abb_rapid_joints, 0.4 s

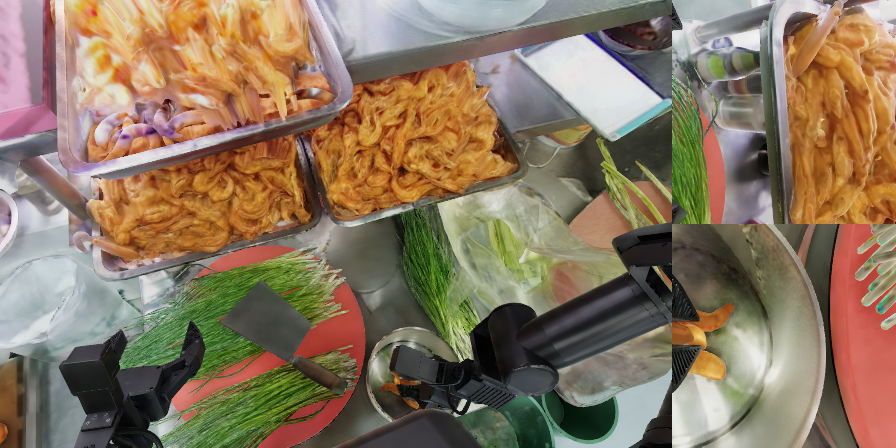R joints 100 -122 -35 -124 -70 16 -29, 199 -174 67, 20 29 -94, 82 -57 -1, 16. L joints 24 21 18 -159 53 71 23, 378 218 338, 81 -15 -57, -17 -99 2, 103. Camera 145 -2 1029, 42 -13 -90, -29 -96 0
T_ROB_R: MoveAbsJ [99.8,-122.3,-35.4,-124.2,-69.6,15.5,-28.8], vmax, fine, tool0;
T_ROB_R: g_MoveTo 15.5;
T_ROB_L: MoveAbsJ [24.1,21.4,18.3,-159.5,52.8,71.0,22.9], vmax, fine, tool0;
T_ROB_L: g_MoveTo 103.0;

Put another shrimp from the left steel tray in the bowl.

T_ROB_R: MoveAbsJ [99.8,-122.2,-35.3,-124.1,-69.6,15.5,-28.7], vmax, fine, tool0;
T_ROB_R: g_MoveTo 11.2;
